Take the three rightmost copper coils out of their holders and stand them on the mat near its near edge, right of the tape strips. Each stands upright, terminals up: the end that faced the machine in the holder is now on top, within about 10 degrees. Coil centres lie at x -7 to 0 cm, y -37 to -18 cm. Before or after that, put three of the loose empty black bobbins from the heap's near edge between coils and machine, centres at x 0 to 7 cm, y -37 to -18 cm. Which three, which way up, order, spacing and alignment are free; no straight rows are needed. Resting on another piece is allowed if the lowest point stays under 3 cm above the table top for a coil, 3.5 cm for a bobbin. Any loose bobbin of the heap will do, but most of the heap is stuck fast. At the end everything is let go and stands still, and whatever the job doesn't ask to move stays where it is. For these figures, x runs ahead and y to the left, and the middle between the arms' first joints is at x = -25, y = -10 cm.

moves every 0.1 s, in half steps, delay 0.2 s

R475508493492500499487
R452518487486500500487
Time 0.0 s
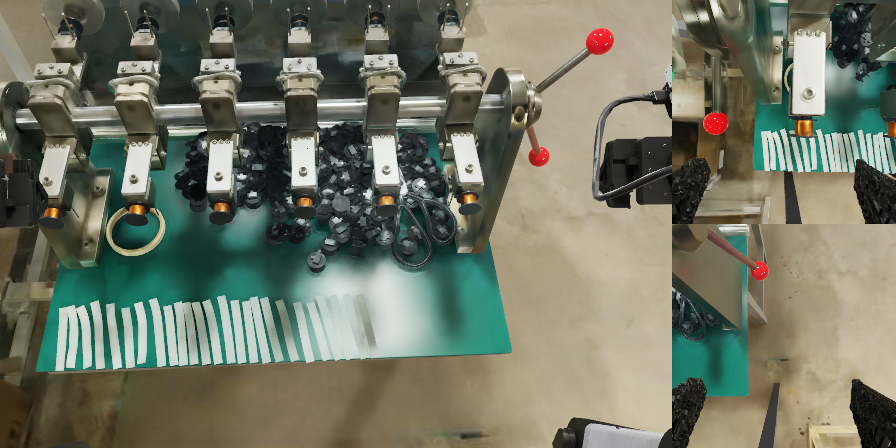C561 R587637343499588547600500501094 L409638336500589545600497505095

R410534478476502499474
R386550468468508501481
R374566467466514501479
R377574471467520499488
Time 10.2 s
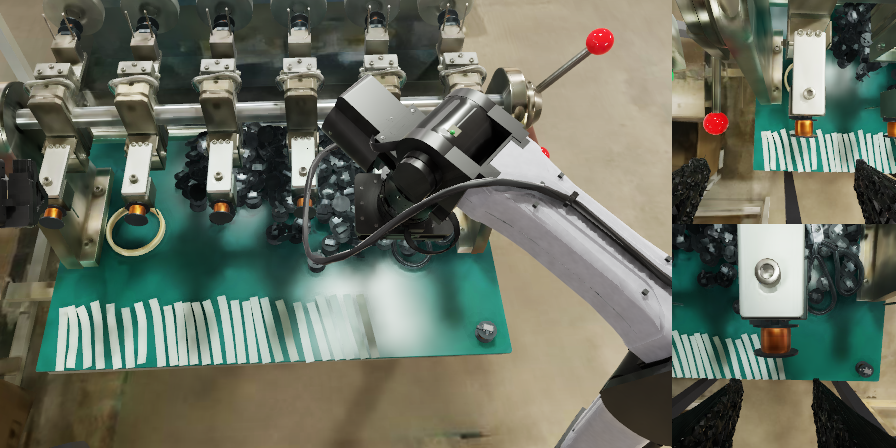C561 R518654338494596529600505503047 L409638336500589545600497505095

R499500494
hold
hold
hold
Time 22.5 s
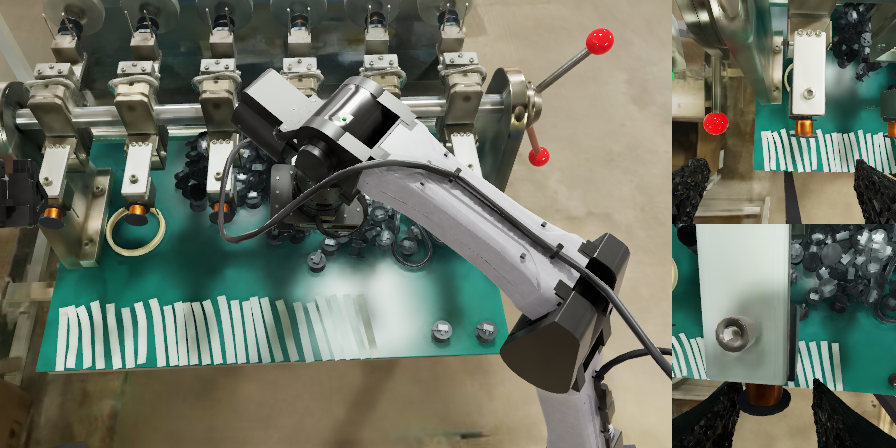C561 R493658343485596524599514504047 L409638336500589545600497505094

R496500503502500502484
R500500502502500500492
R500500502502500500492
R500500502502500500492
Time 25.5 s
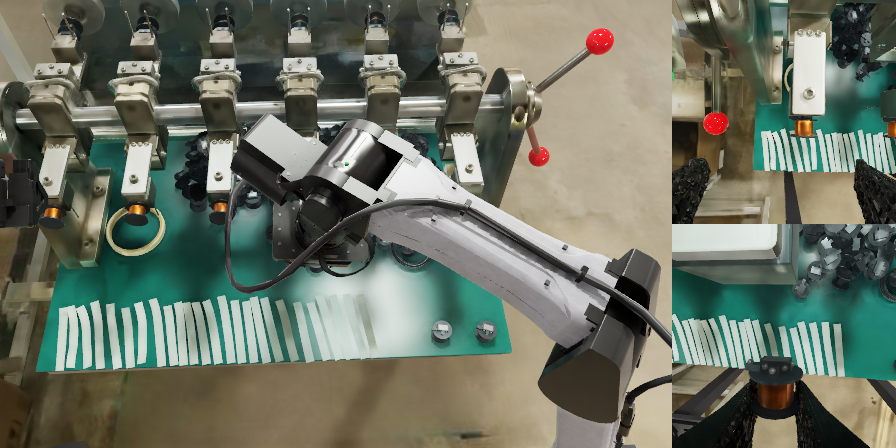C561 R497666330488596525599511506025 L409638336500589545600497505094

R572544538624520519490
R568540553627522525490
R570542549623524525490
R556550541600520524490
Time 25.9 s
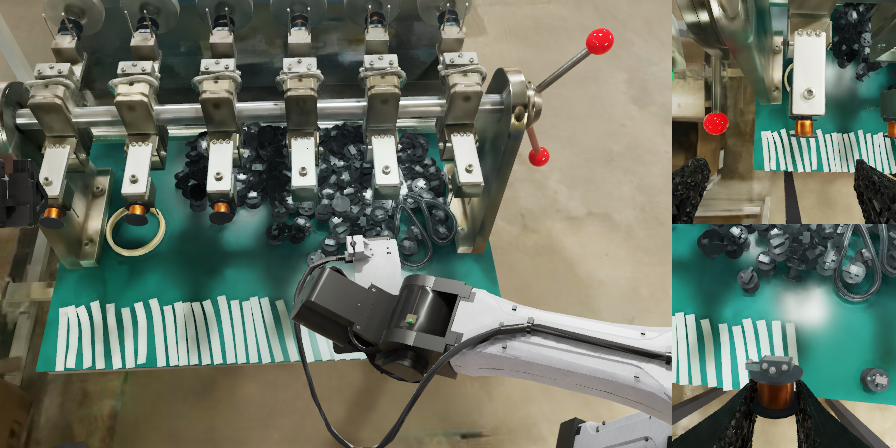C561 R515685323491576564599502512025 L409638336500589545600497505094

R545556530582516521490
R524552525557512516490
R515556518538508511490
R506534515526508511490
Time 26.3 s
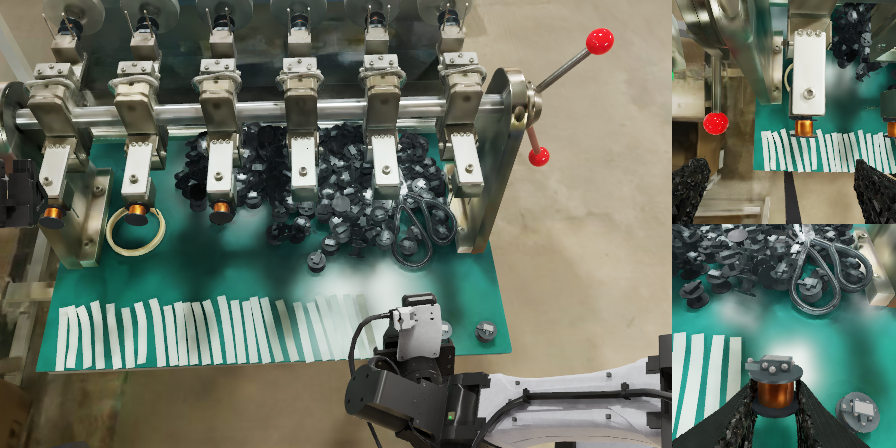C561 R527702325493549587600497510025 L409638336500589545600497505094

R506522513519506507490
R508504511515506504490
R513502506512504500490
R519502503510504497523
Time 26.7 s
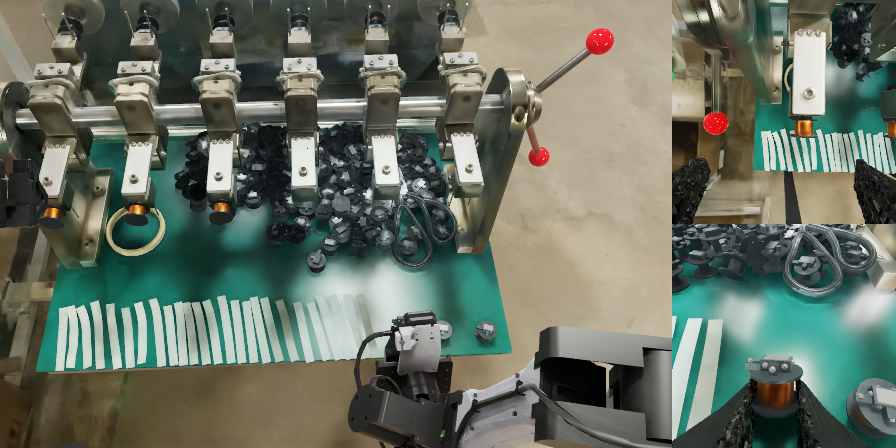C561 R526708326493542590600501508025 L409638336500589545600497505094

R521502503509504495523
R523502503507504493516
R525504503507504491500
R525502503507504491500
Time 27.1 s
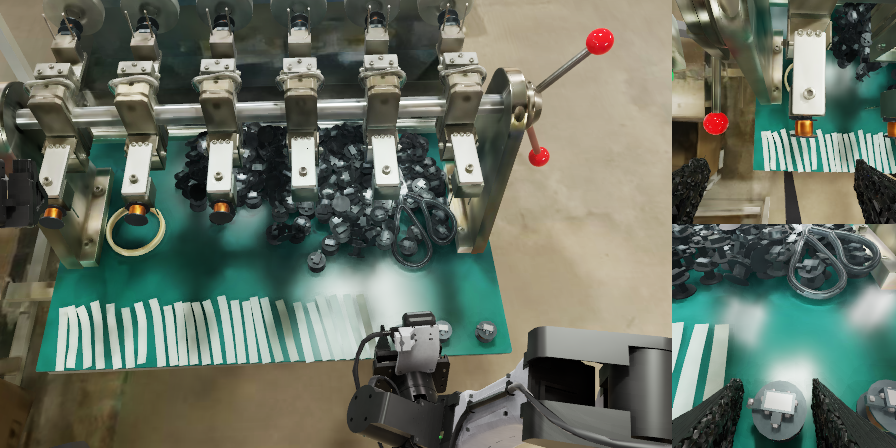C561 R525708326492541591600503508047 L409638336500589545600497505094

R521502503507504493500
R514502502503502493500
R507502503
R504502501
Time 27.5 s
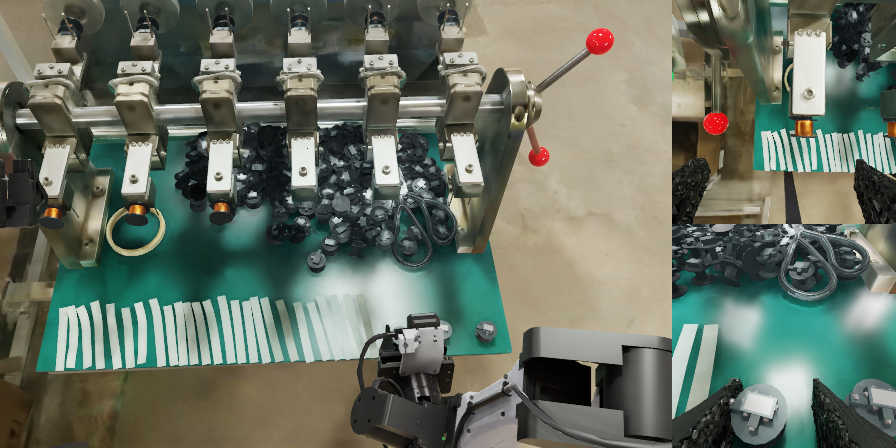C561 R528708327494539592600500507047 L409638336500589545600497505094

R504502501
hold
R504478497
R503456495
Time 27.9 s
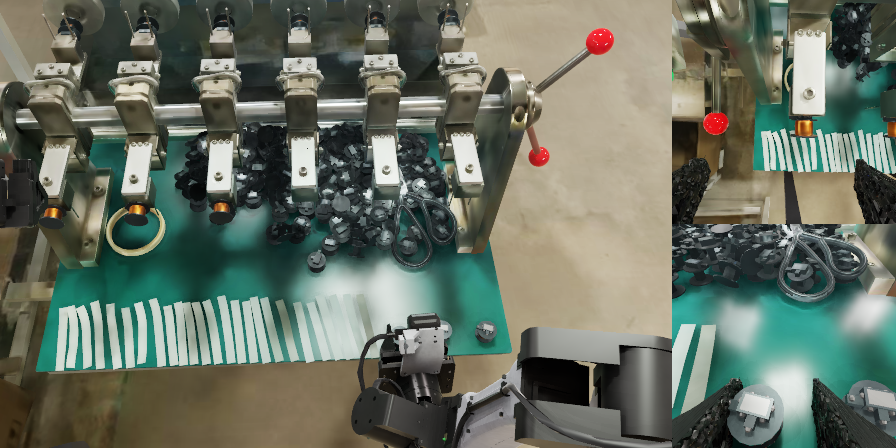C561 R528708327494538592600499507047 L409638336500589545600497505094

R484432498481496495500
R462420503464492491500
R414450522444488490496
R392492533429484486500
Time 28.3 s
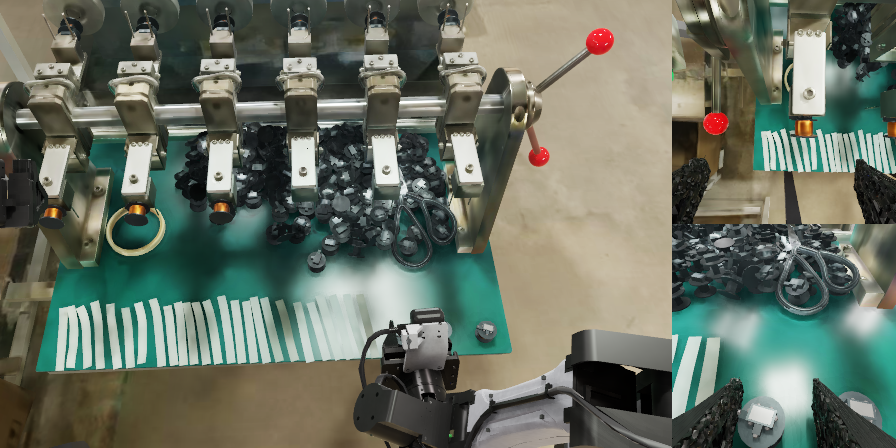C561 R525699327493542591600501508047 L409638336500589545600497505094

R387534542435482481500
R387552542447482483500
R409548543464486491500
R424534551479490497500
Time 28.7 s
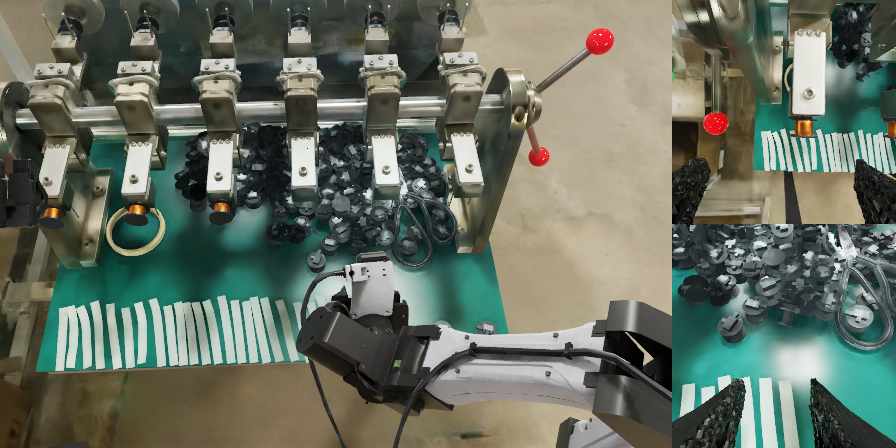C561 R506697337493564577599499510044 L409638336500589545600497505094

R452516547488494502500
R466506543493496505500
R473496526495496507500
R474490516497496508500
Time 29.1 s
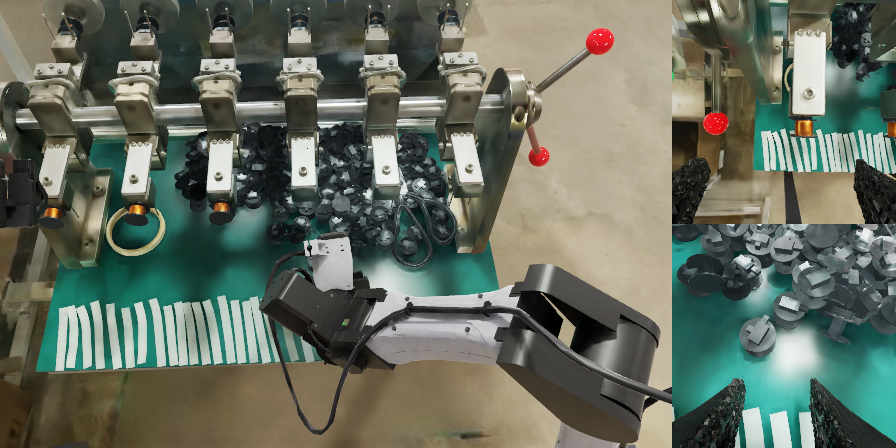C561 R500704344495570571599494512044 L409638336500589545600497505094

R471486510497496510500
R473484510498498512500
R473484510498498512500
R473484510498498512500
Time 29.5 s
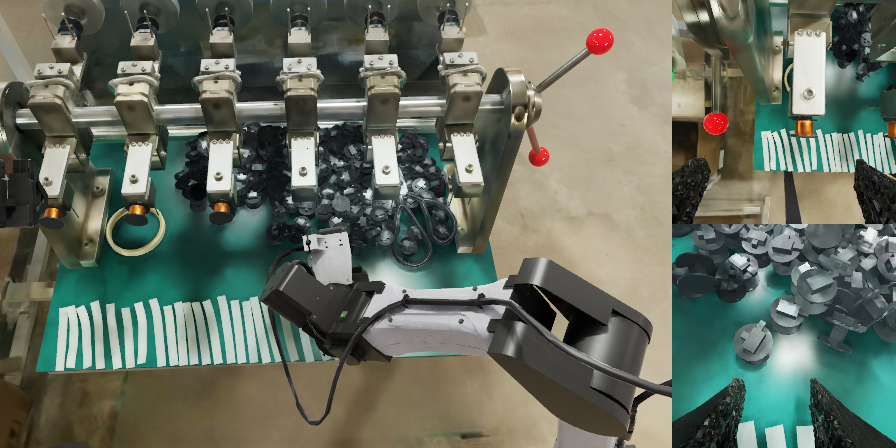C561 R500704345495570571599493513044 L409638336500589545600497505094

R479488507499500510500
R486494504499500506500
R494500501
hold
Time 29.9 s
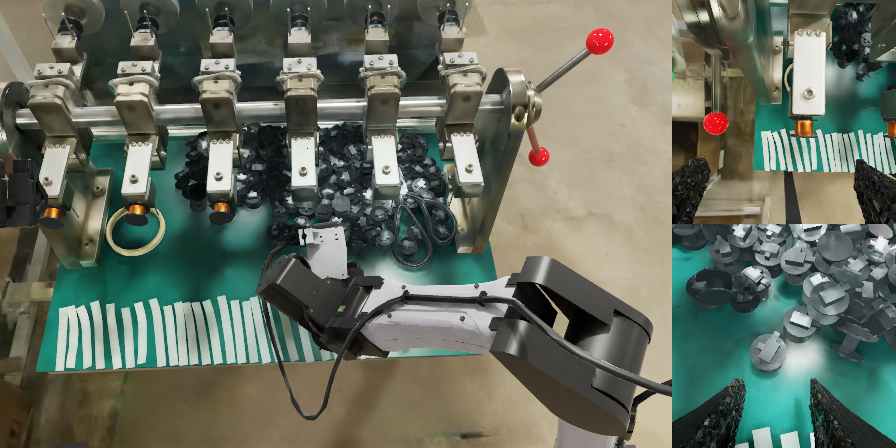C561 R497702346492571570599498514044 L409638336500589545600497505094

hold
hold
hold
R495514509
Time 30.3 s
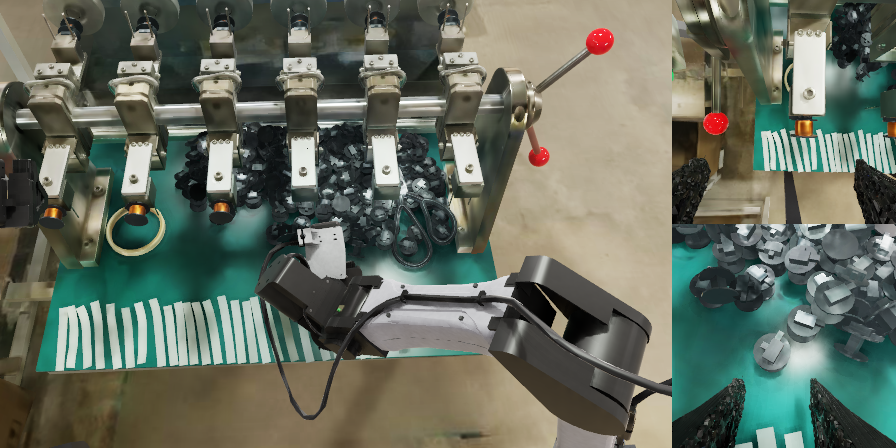C561 R497703346491571570599498515044 L409638336500589545600497505094

R492530515
R489536526
R490534530
R488516532
R488504530
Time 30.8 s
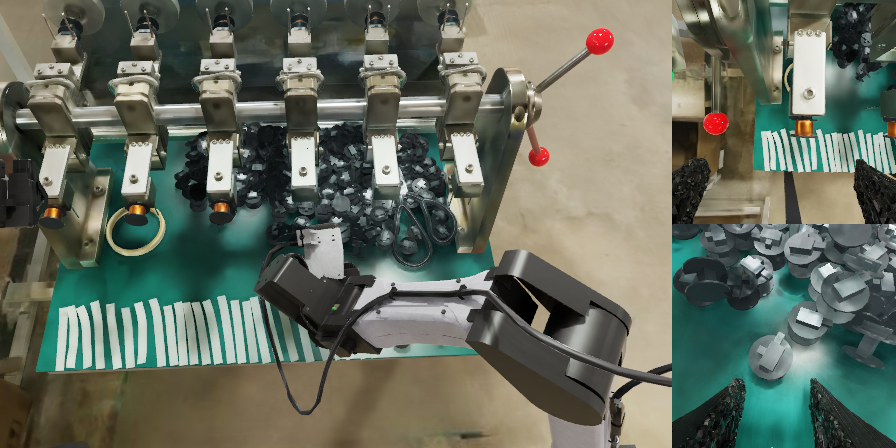C561 R496709349493572569599498512044 L409638336500589545600497505094

R494504517
R497504505
R498504498499494496500
R497504496
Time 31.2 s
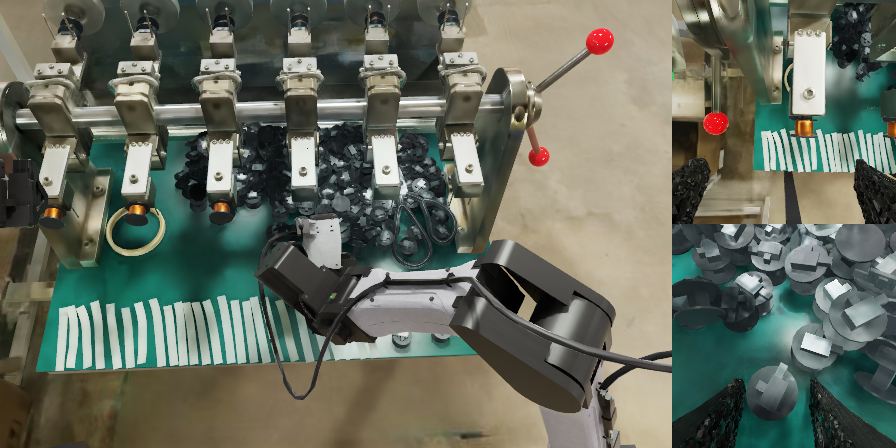C561 R495709353492571570599500512044 L409638336500589545600497505094

R497502496
R497502496
R499504496500498498467
R500504498500498498467
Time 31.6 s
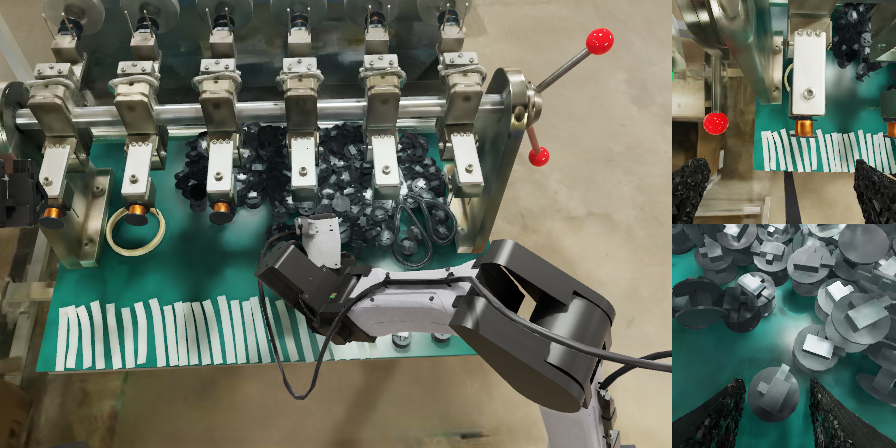C561 R495709353491571570599499513044 L409638336500589545600497505094

R500504498500498498483
R502504498500500498487
R502504498500500498487
R502504498500500500487
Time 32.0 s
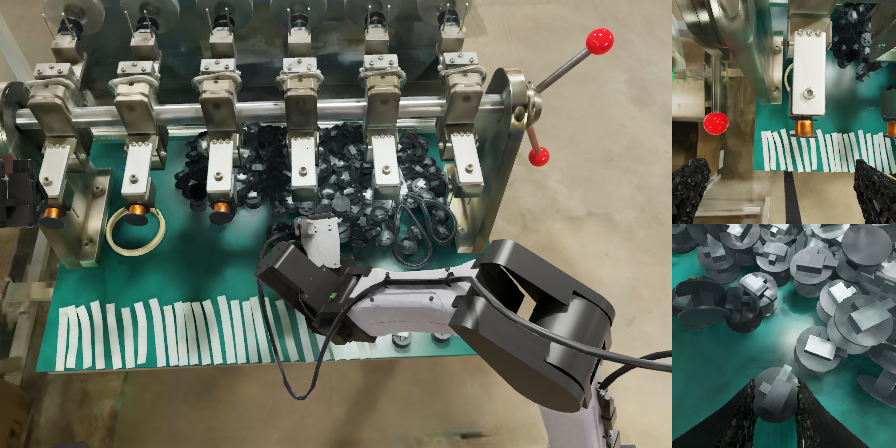C561 R495709353491570570599499514025 L409638336500589545600497505094

R507496481500502498490
R511490464
R512482458
R516472453
R521472465
R523474479
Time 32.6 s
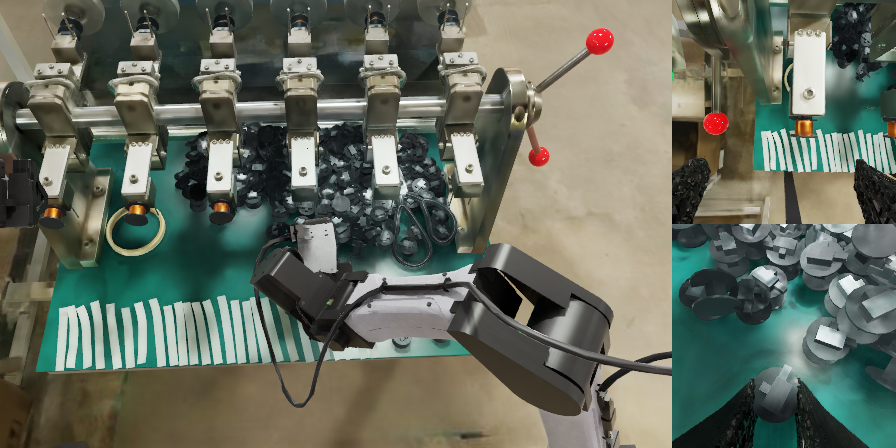C561 R493709350490571570599499516025 L409638336500589545600497505094

R525474488500506502490
R523476493502506502490
R521474493502506502490
R518472496503506504490
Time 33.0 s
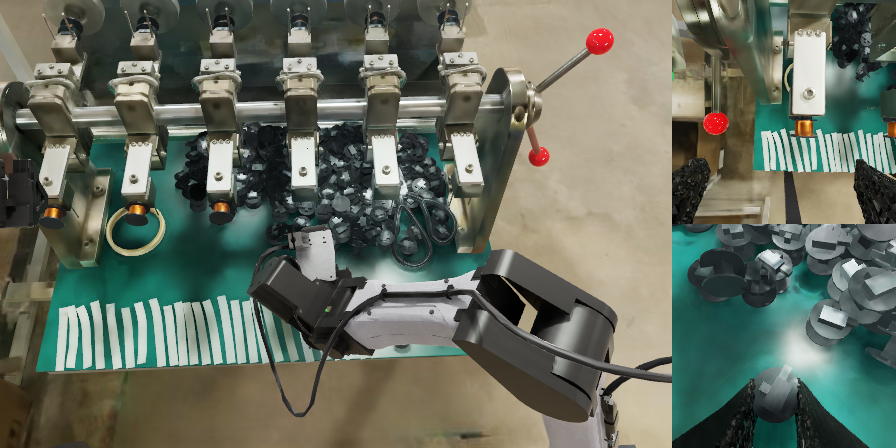C561 R494709348491572569599497516025 L409638336500589545600497505094

R514474496502506502490
R510484499
R508496499
R506504499
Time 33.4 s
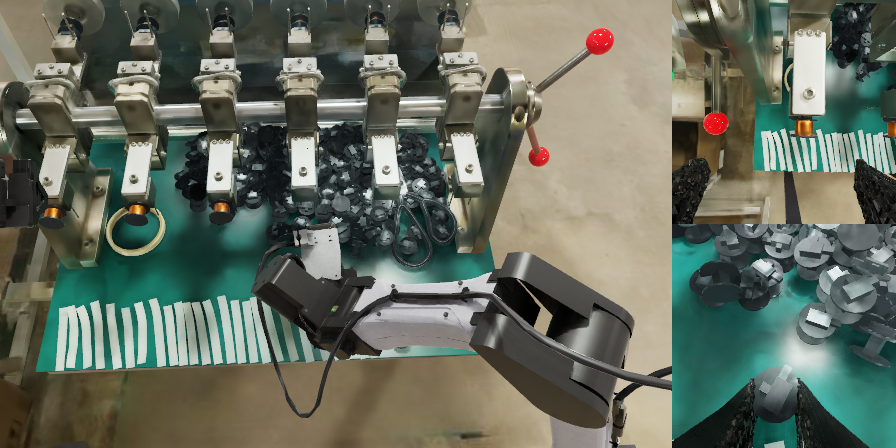C561 R495705347491571570599499514025 L409638336500589545600497505094

hold
hold
hold
R502488488
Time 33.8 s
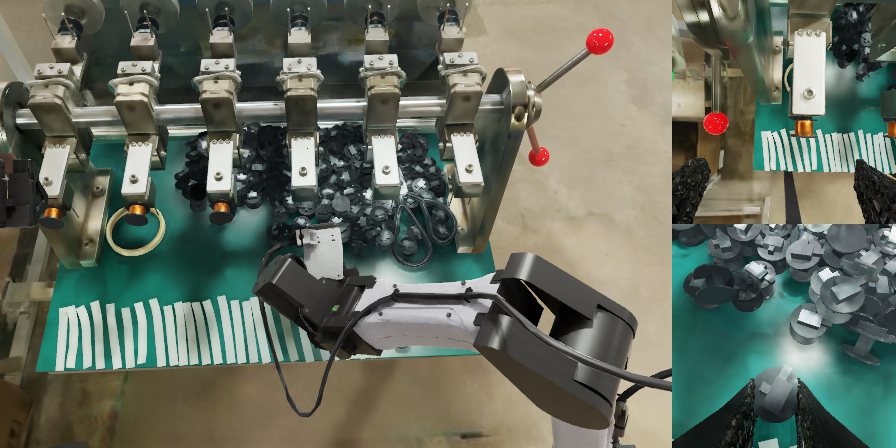C561 R496705347492571570599498513025 L409638336500589545600497505094

R509476477
R537458462
R563442459498500502490
R605452469494498501490
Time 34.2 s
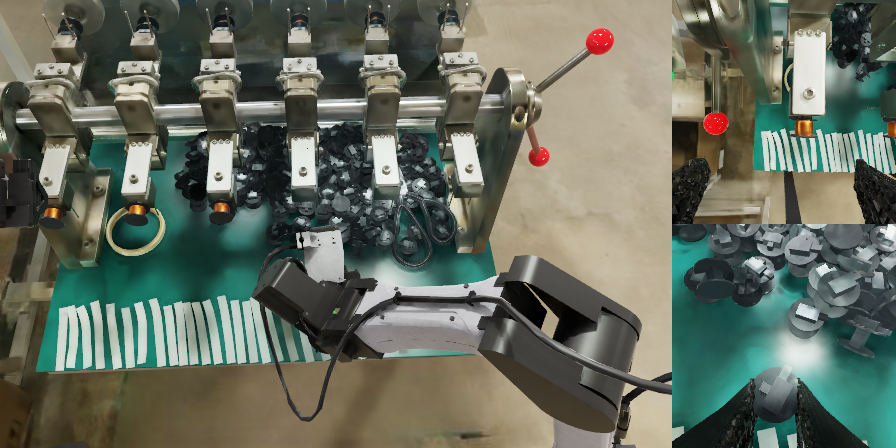C561 R498703344492571570599498514025 L409638336500589545600497505094

R630468480492494497490
R646494491485490494490
R645510498481486493490
R627516498479484495490
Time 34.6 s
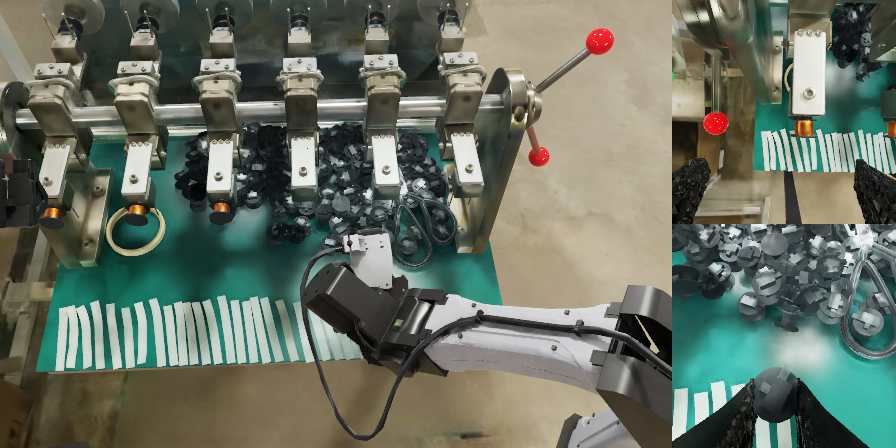C561 R519695340493572569599499511025 L409638336500589545600497505094

R613518496479482497490
R592522497480480499490
R581524499482480499490
R559532506486482500490
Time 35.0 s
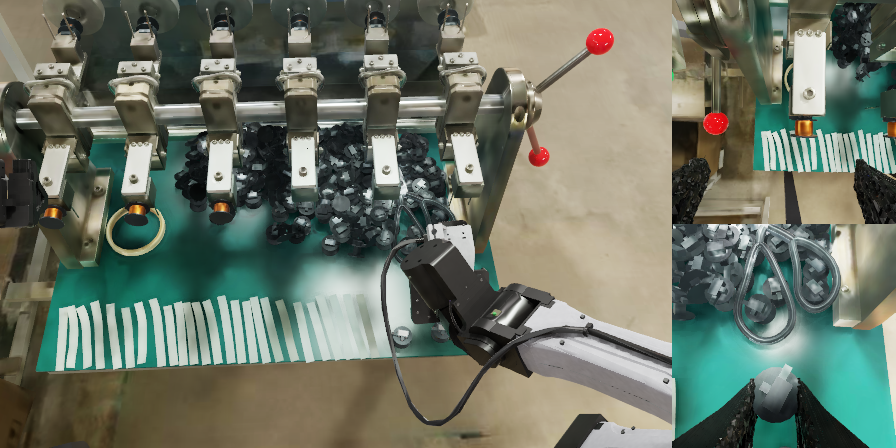C561 R543696341496577564600499508025 L409638336500589545600497505094

R544536512490484503490
R518540516495484505490
R499538524499486506490
R483532525501486508490
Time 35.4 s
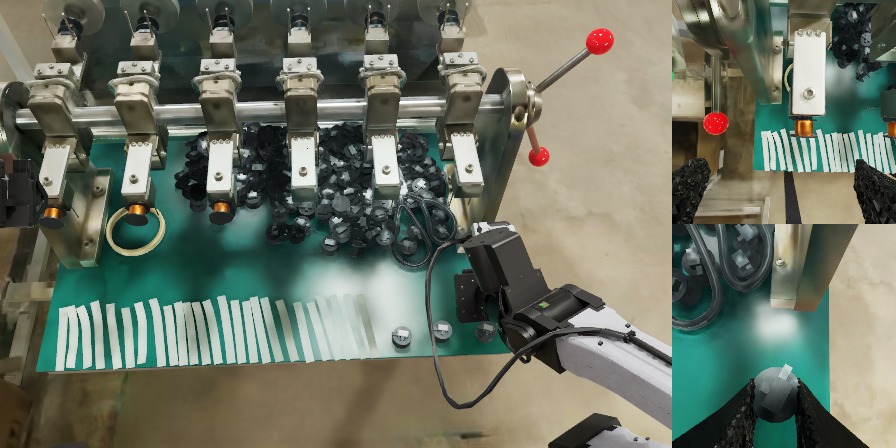C561 R556702341498582557600497508025 L409638336500589545600497505094

R483528521501488508490
R482514519503490508490
R482504519505490507490
R482500519505490507518
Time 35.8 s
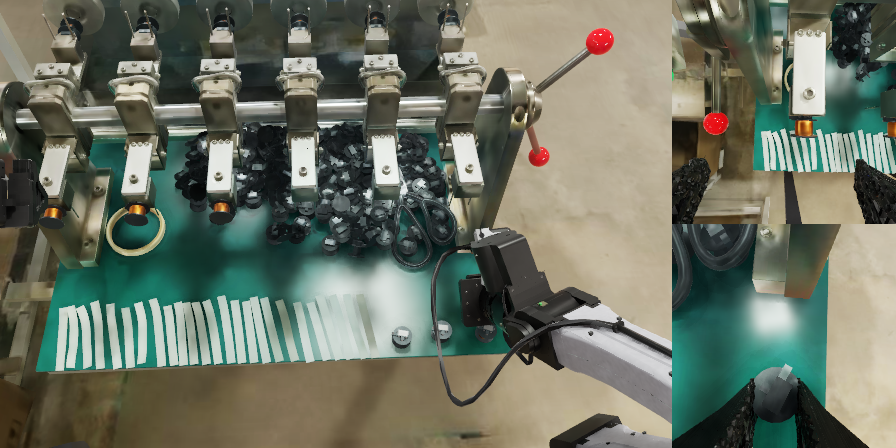C561 R557707341498583555599497510025 L409638336500589545600497505094

R482500515505490507518
R484502514503492508513
R484502512503492508500
R488500512503494506500
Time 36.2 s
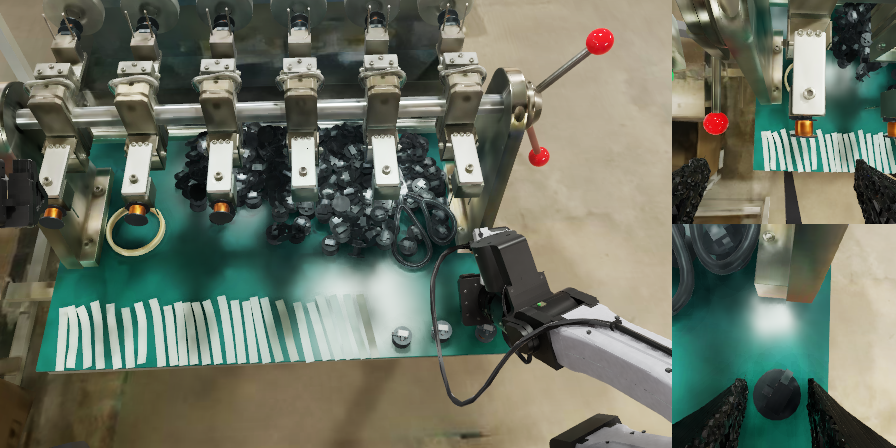C561 R556707342496583556599497511041 L409638336500589545600497505094

R489498508503494504500
R495498505
hold
hold
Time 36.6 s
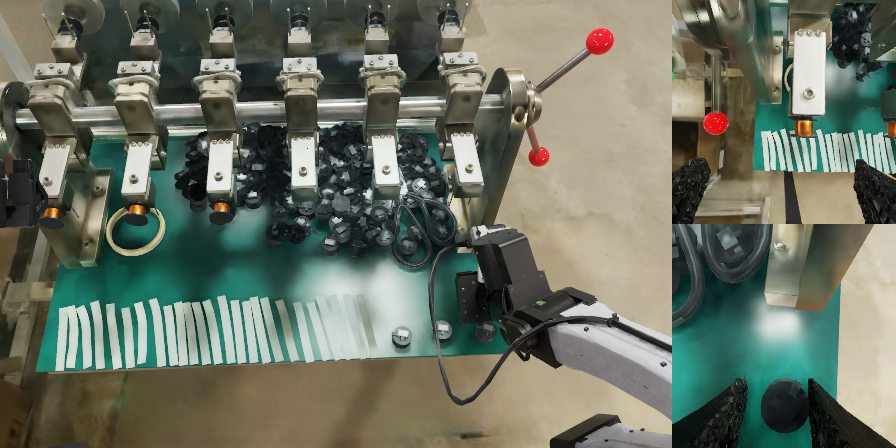C561 R555707344493582557599499514041 L409638336500589545600497505094

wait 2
R501478492
R500454484
R473432480510524499500
R445416482520546499500
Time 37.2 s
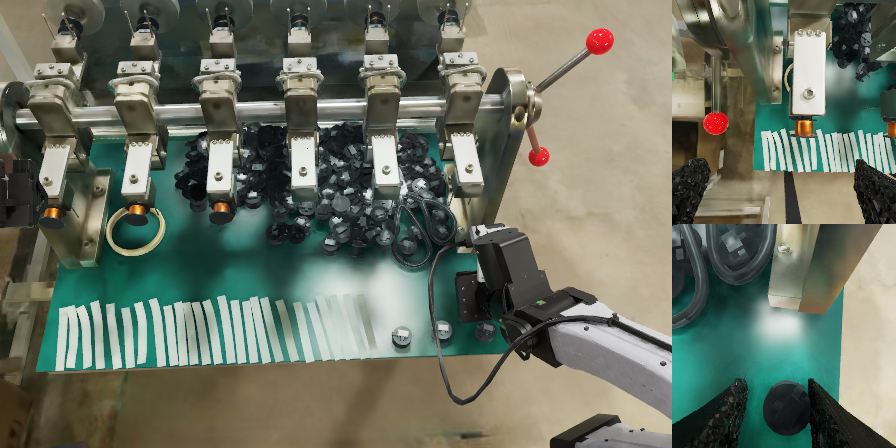C561 R555707343493582557599499514041 L409638336500589545600497505094

R417434485528564498500
R422458493532582498500
R426484494531586494500
R425486496535580493500
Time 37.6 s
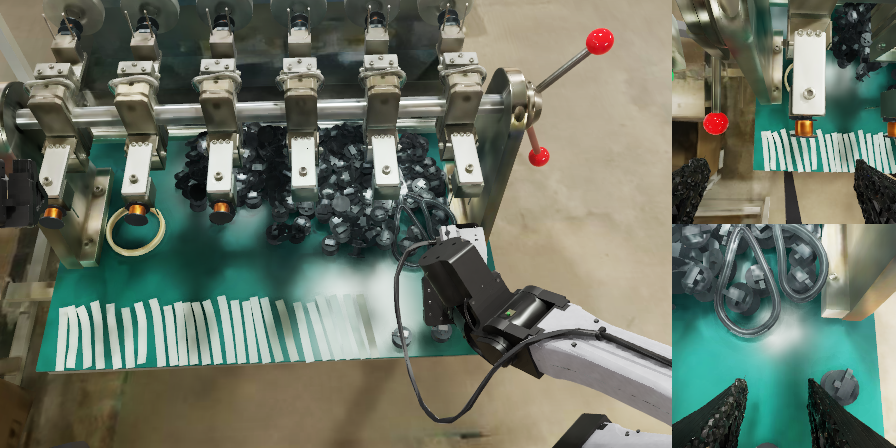C561 R537698340500577564600499502041 L409638336500589545600497505094

R409482499535566493500
R397482498531554492500
R388490506525538490500
R389496512521526491500
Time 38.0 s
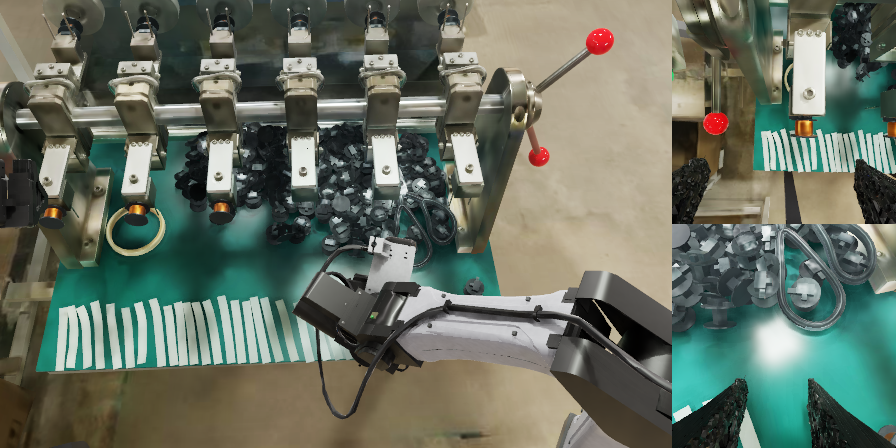C561 R514700340519570569596500474041 L409638336500589545600497505094

R427500526516518488500
R459502540512512484500
R502500542509510480500
R524496541507508481500
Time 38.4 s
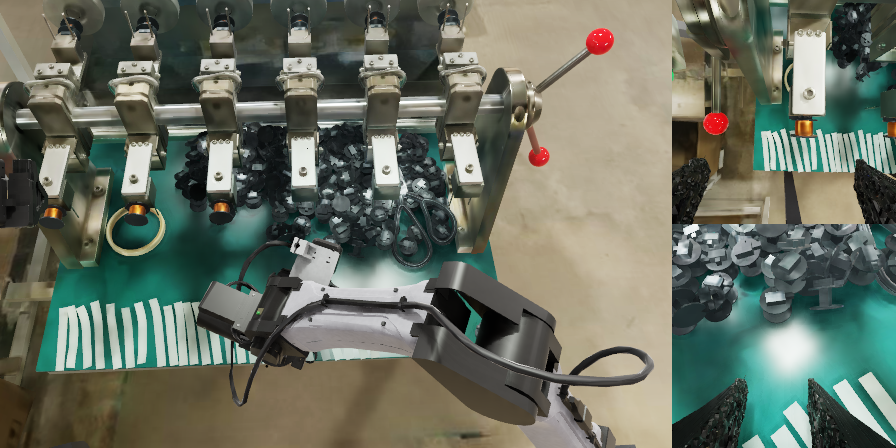C561 R492704344522567571594505466041 L409638336500589545600497505094

R536492529507506481500
R529488518507504481500
R521488507508500483500
R516488502506500483500
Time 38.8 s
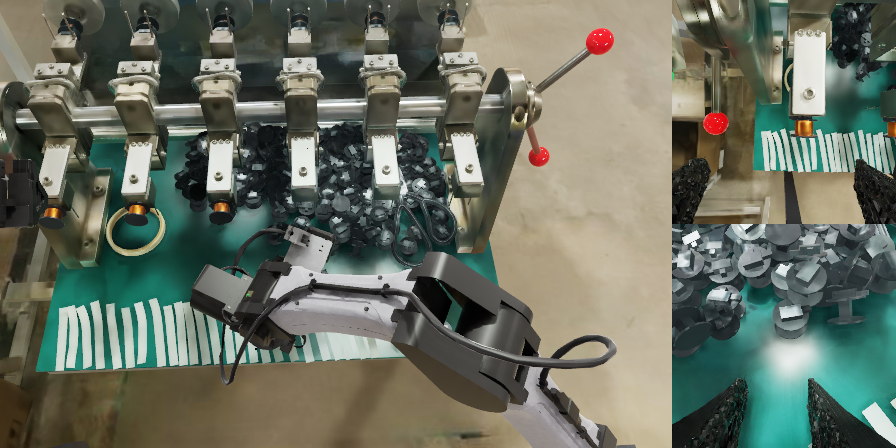C561 R493705349526566570592505462041 L409638336500589545600497505094

R516488502506500483500
R516488502506500483500
R516490500506500485500
R514494498502500488500
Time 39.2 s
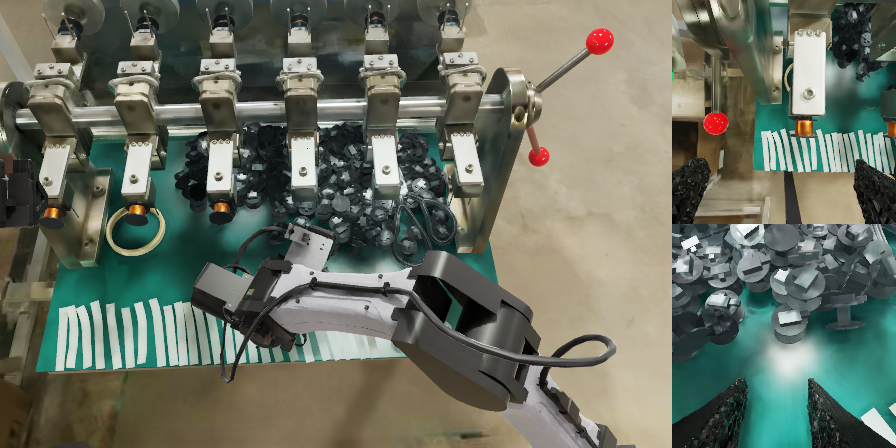C561 R494704349527565571592504462041 L409638336500589545600497505094

R510496499501500490500
R506498499
hold
hold
